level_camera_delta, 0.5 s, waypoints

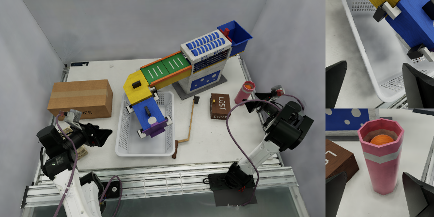R 446 821 550, -50 3 87, 87 7 49, 83. L -258 720 329, 54 27 80, 81 -42 -40, 83. Camera 932, -1 86 51, 100 1 0

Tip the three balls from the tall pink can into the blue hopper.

R499516520505500494501 L502499498497500494501
